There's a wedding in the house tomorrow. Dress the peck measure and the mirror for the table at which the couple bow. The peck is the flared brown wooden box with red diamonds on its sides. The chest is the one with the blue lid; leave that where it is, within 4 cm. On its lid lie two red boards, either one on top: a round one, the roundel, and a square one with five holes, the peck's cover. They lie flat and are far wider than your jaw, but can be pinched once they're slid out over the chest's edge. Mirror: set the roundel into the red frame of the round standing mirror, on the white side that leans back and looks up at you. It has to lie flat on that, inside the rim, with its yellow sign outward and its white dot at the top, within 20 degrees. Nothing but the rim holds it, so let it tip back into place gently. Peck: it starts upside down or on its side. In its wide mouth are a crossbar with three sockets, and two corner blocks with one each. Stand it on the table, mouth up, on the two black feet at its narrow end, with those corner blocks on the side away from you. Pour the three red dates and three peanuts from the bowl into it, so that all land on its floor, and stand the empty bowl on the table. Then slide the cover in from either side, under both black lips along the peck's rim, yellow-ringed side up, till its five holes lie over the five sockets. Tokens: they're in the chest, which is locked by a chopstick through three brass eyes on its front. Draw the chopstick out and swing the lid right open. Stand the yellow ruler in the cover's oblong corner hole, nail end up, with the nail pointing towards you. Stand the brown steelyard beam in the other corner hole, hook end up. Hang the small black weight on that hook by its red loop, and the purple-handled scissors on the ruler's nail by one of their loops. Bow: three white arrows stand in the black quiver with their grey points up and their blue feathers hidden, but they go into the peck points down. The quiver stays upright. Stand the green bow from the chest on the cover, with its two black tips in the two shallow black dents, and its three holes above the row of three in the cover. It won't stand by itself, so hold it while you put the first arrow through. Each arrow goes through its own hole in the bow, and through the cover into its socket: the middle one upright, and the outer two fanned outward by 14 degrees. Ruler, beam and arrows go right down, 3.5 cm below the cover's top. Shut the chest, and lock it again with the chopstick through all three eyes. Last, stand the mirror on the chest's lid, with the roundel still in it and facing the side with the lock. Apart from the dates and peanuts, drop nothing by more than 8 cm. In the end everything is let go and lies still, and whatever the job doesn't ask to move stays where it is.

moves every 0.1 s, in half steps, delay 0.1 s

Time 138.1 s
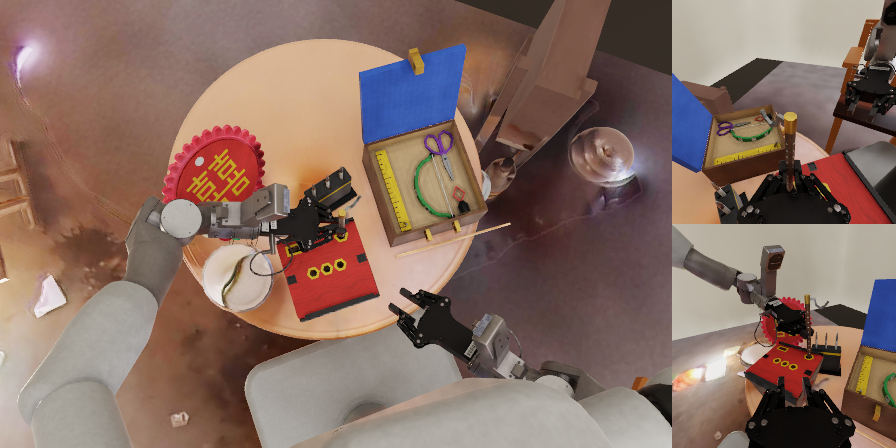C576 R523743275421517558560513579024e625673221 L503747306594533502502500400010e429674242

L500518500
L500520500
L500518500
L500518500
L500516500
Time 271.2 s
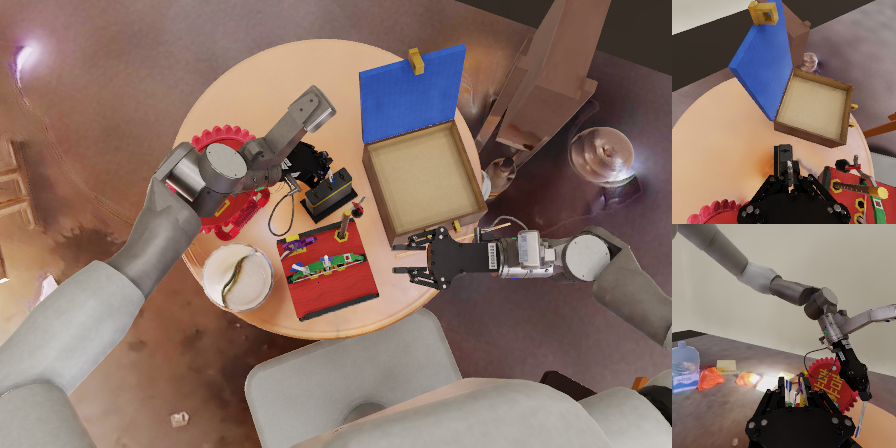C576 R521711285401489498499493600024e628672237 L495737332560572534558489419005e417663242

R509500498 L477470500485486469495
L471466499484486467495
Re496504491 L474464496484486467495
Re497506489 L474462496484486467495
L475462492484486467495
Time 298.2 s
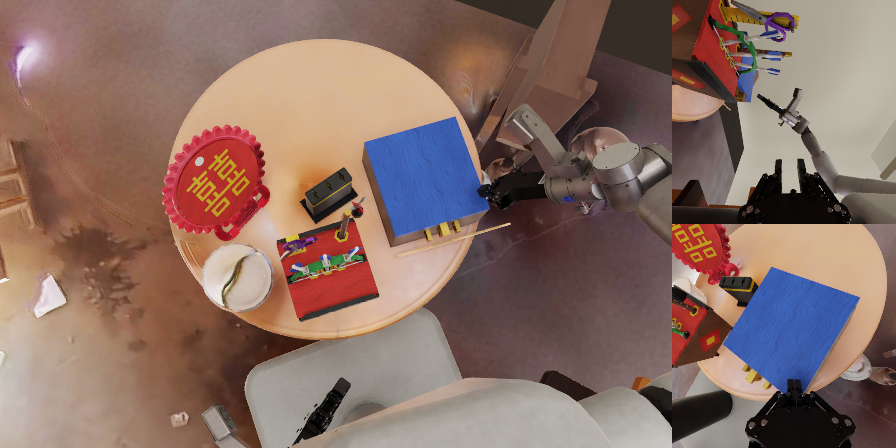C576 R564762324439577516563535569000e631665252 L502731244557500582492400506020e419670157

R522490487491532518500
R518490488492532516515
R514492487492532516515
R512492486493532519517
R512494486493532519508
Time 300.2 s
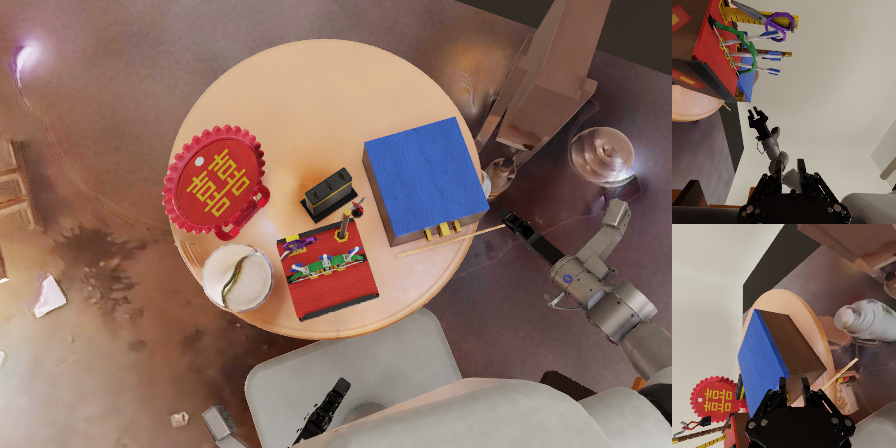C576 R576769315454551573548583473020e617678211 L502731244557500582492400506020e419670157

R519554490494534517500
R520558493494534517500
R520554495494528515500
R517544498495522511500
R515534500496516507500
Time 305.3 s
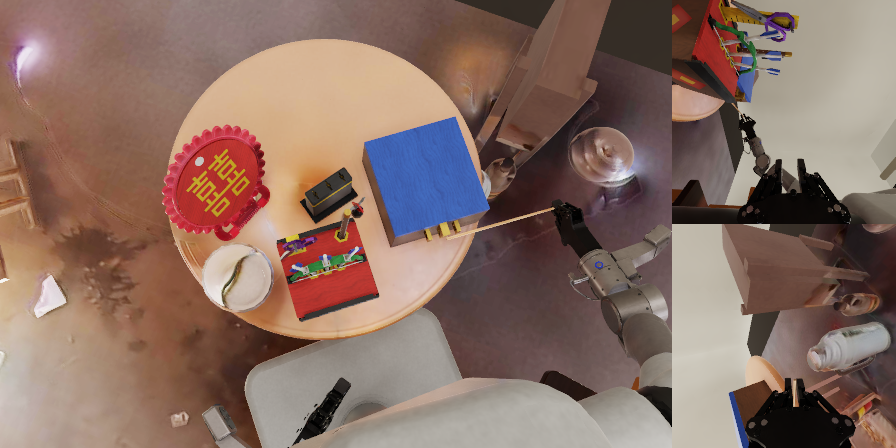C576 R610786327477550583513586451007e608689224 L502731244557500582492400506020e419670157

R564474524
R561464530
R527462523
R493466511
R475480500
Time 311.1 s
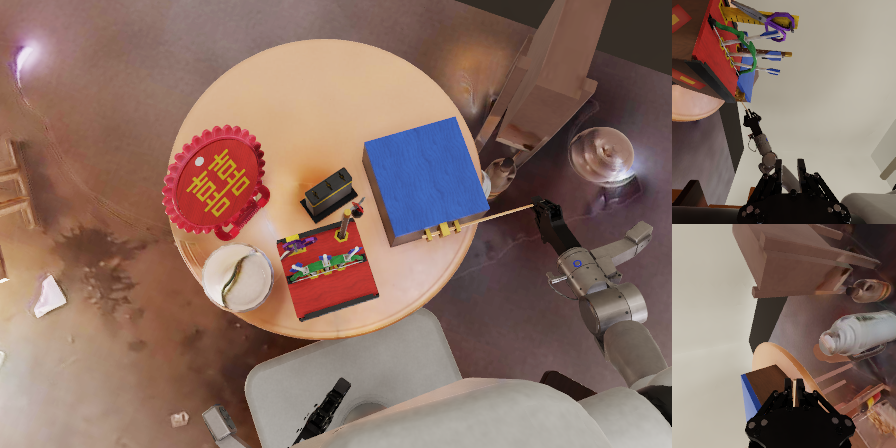C576 R593777325476550583513587452007e604688212 L502731244557500582492400506020e419670157

R491500496
R494502499
hold
hold
hold
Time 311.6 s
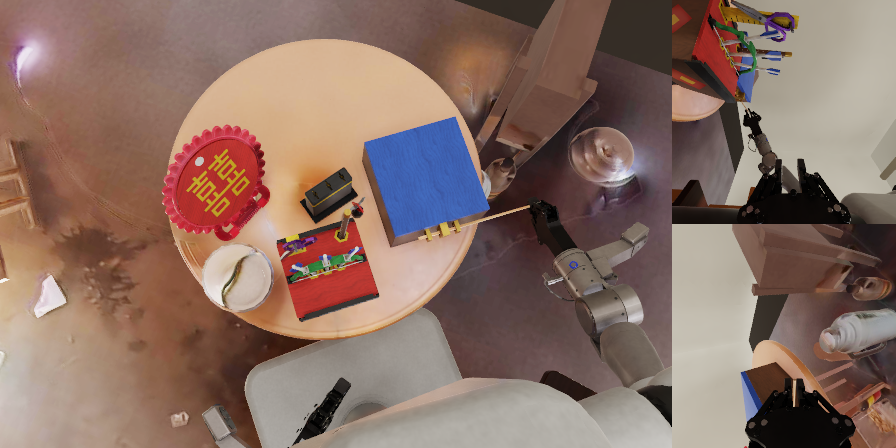C576 R592778325476550583513587452007e603688211 L502731244557500582492400506020e418670157

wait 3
R485500494 L480506522504502509500
R468498490 L460512544506504518500
R456500487 L444514558511506521500
R471498493 L463506538509504515500
R471498493 L462506536507502514500
R466498489 L456506543506504518500
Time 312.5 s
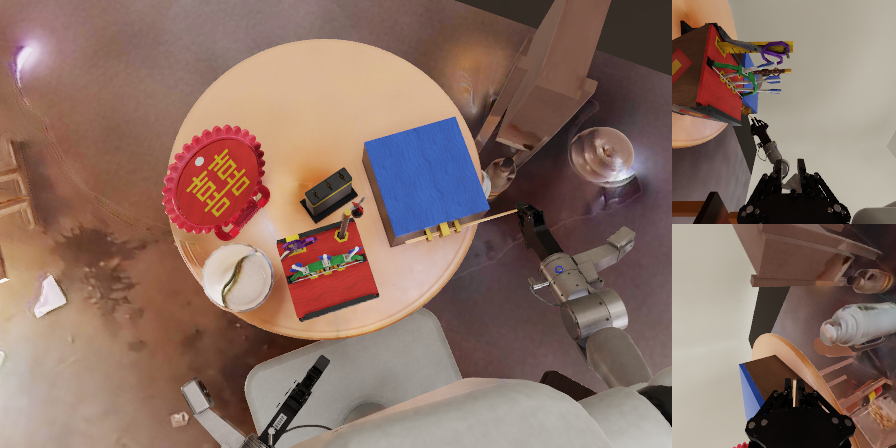C576 R585778323477550583514587452007e600688210 L494734252559503580505400501020e415670161

R456500487 L443506556509506521500
R471500491 L462502538507504514500
R479498495 L460502535507504514528
R479500493 L452502542508504518528
R473500491 L438500557511504523519
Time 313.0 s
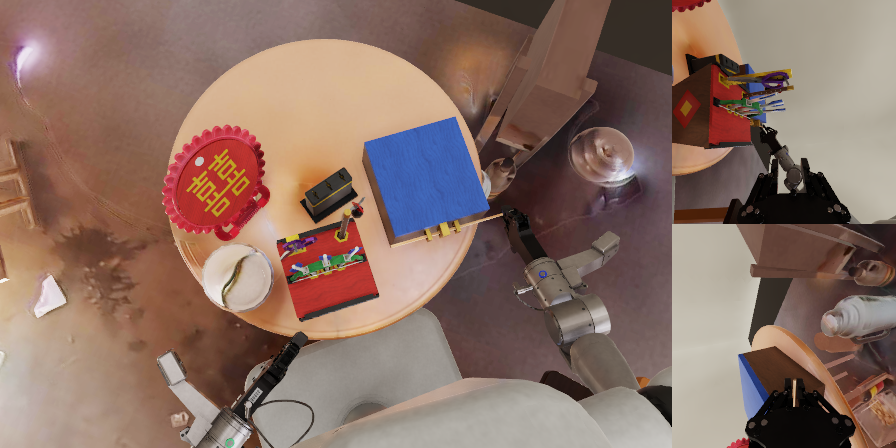C576 R577778321477550583514587452007e598688207 L483735264562508578520402494044e411669165

R481500493 L460500535507504514500
R492498498 L458498535505504514500
L450498541506506516500
L437494554509506521500e490498516
L458496537507502514500e496500507
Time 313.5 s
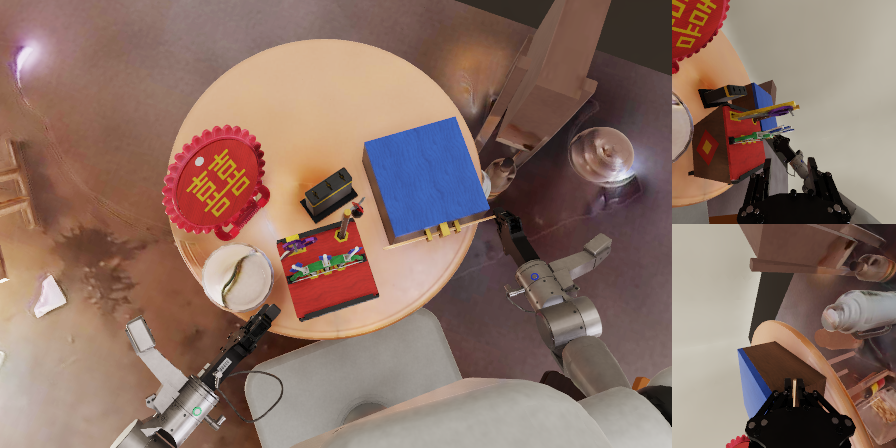C576 R575778320476550583513587452007e597689207 L473735272564512576531406488048e407667170

L458494537507502514500
L454496542506506516500
L439492555509506521500
L458494537507502514500
L458494537507504514500
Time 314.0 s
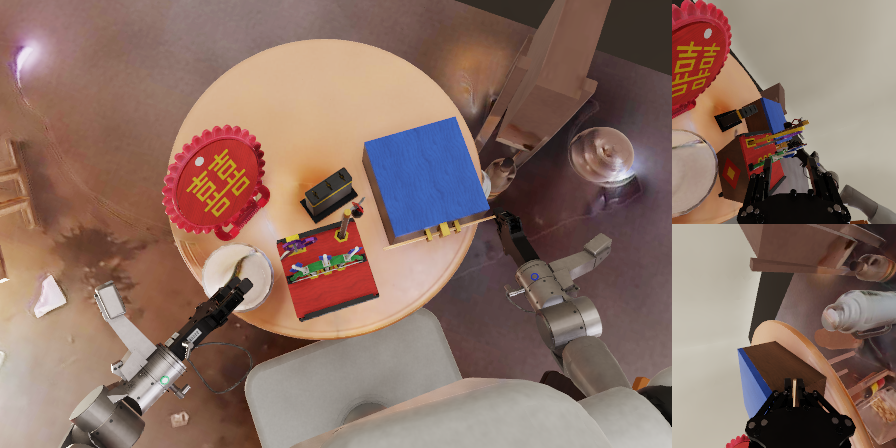C576 R575778320476550583513587452007e597689206 L462733282565516574543412481048e405667174

L452496542506506516500
L438490557510506519500
L460492537507504514500
L461492540507504514500
L456496544506506516500
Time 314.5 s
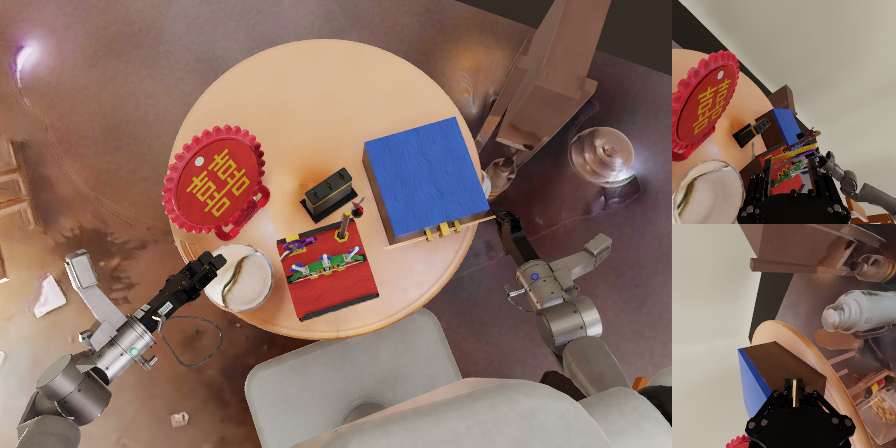C576 R575778320476550583513587452007e597689206 L451733292567522571554420474048e404668180

L444492558510506519500
L463494540505504514500
L465498541505506514500
L459504547508508518500e508520541
L447500563510508519500e509522554
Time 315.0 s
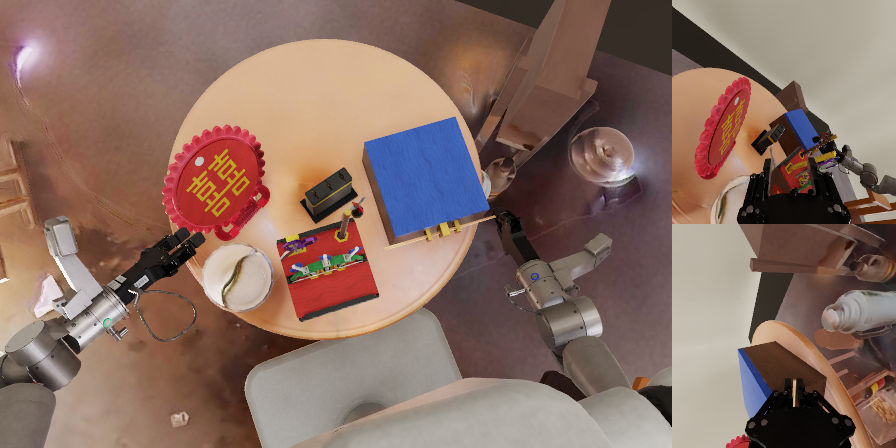C576 R575778320476550583513587452007e597689206 L441733303568528568563430466048e403670188

L464496545508504510500
L467502547507504512500
L466516551508508518500
L461512562510510519500
L472506545507506514500
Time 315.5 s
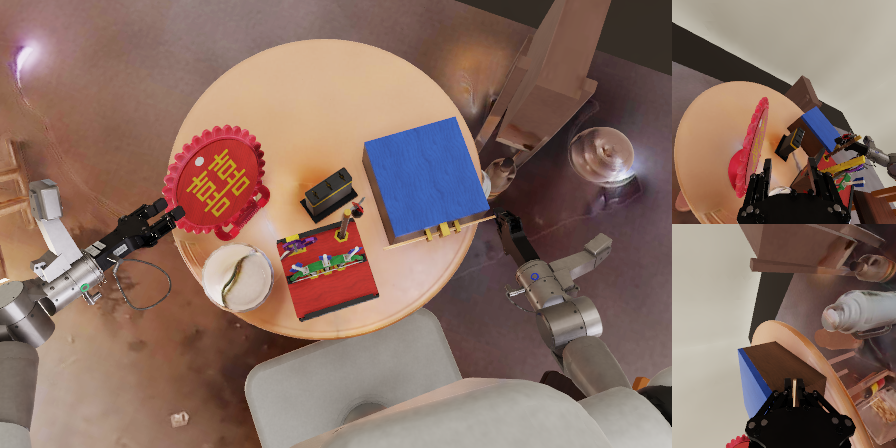C576 R575778320476550583513587452007e597689206 L432735315569533565569442456048e406673200

L482510537506504510500
L488516532504506509500
L488516532504504509500
L489512528504502509500
L493512521502504507500
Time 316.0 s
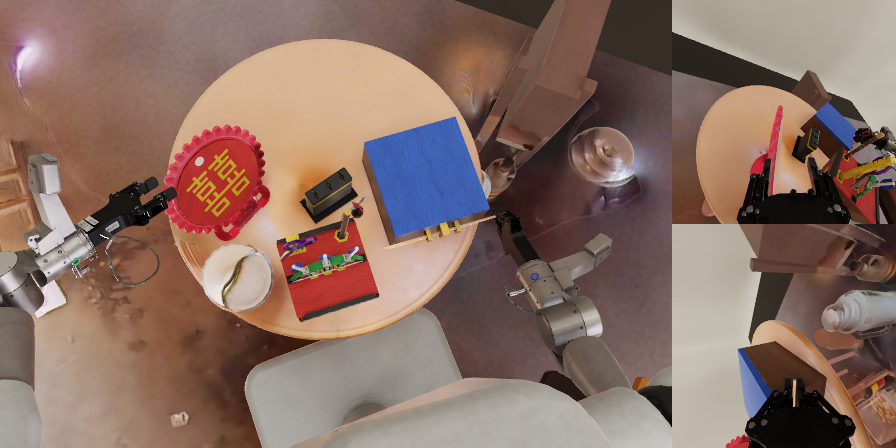C576 R575778320476550583513587452007e597689206 L428739322568536564572450452048e408674212

L496508516503504505500
L494506515
L495506511501502502500
L495506511501502504500
L495506513
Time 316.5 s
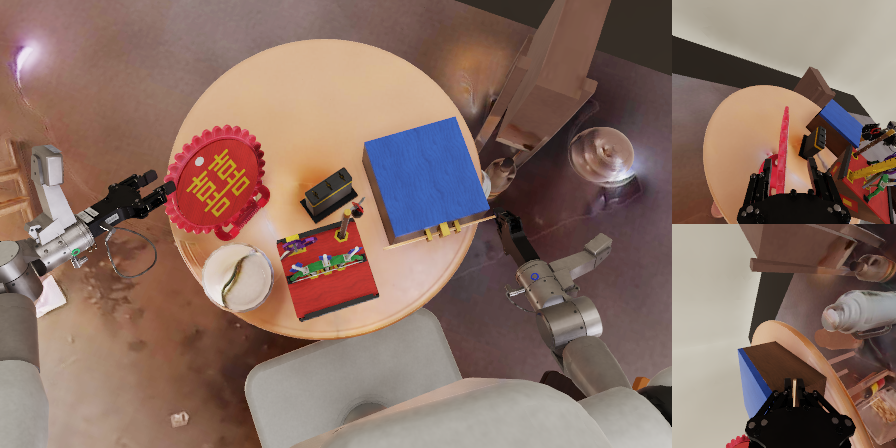C576 R575778320476550583513587452007e597689206 L427740325568537563572453449048e410675218

L495504511501502502500
L499502506
hold
hold
hold
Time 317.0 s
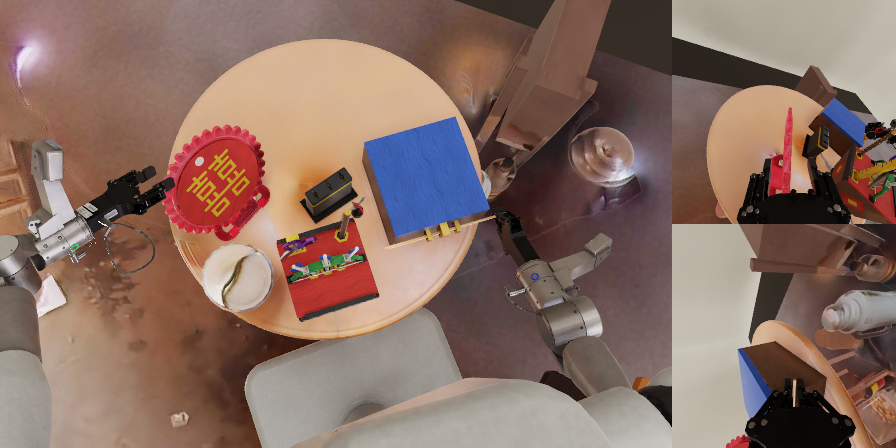C576 R575778320476550583513587452007e597688206 L427741327569537562572454448048e412675221

R500500500500500500514 L513508514
R500500500500500500510 L526512529
R506486475500500500506 L531514533
R511472455 L524512527
R513478456 L514508516
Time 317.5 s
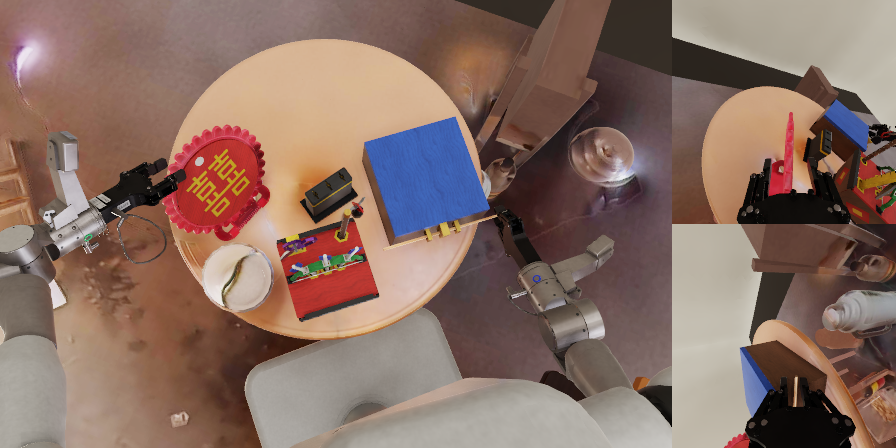C576 R576775318476550583513587452017e597687204 L432743331569537562572454448048e415675225

R508476469 L511506513
R506474477 L508504510
R505476479 L508504508
R505482481 L505504505
R503484486 L505504505
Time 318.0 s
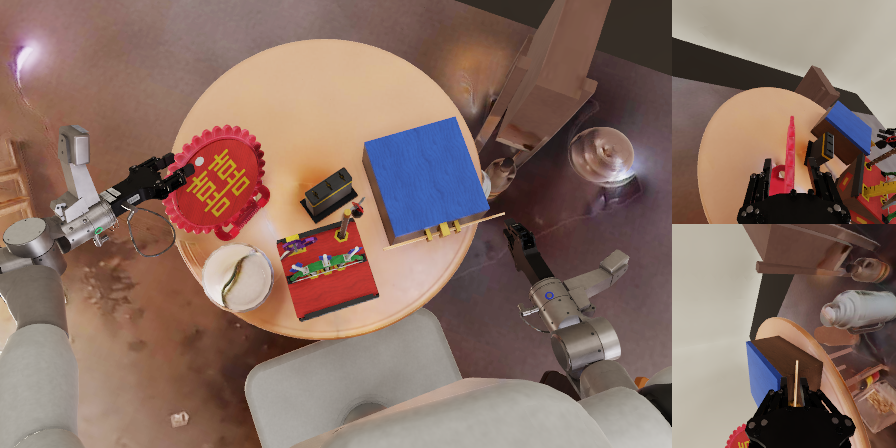C576 R578769310476550583514587452017e600681196 L434745334569537562572454448048e418676229

R503488488 L505502503
R502488490 L503500503
R502490490 L503500503
R502490490 L503502503
R502492490 L503502503
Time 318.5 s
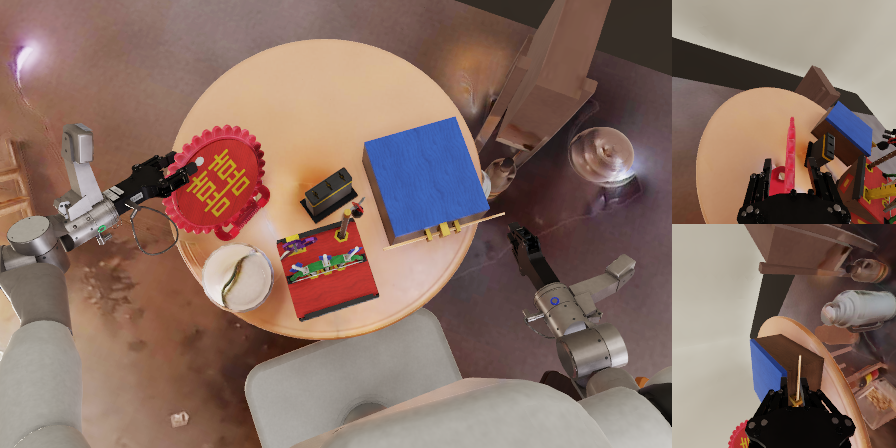C576 R578766308476550583514587452017e600679194 L435745335569537562572454448048e418676230

R501494494
R501498496 L501500502500500500460
L500500502500500500460
L500500500500500500464
L500500500500500502484
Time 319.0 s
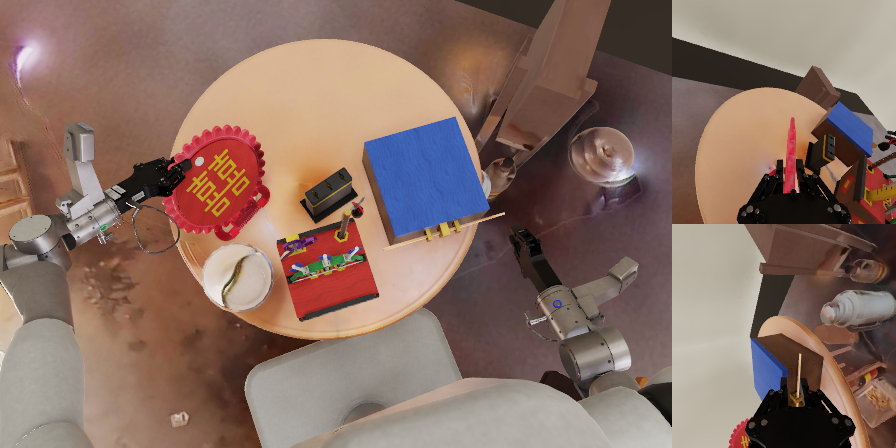C576 R579765307476550583514587452017e601678193 L436745335569537562572454448011e419676230

L498502500500500502489
L499502498500500500489
L496502499500500500489
hold
hold
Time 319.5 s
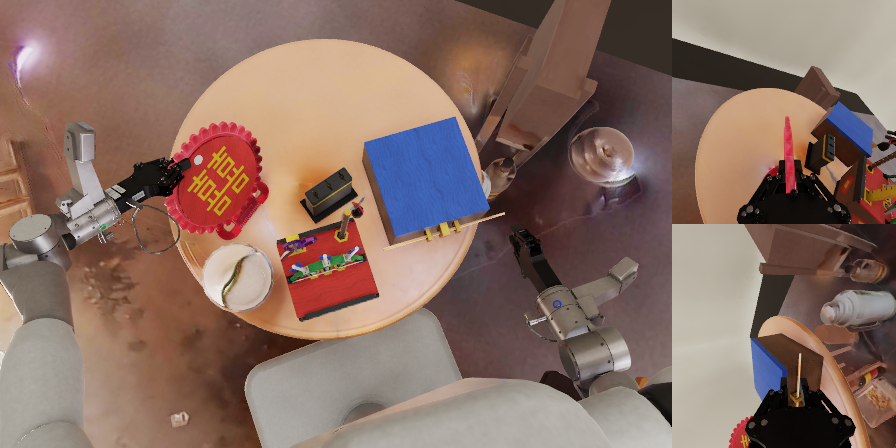C576 R579765307476550583513587452017e601678193 L436745335569537562572454448011e418676230

hold
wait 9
L500484498
L500466498
L504440501
L513420507
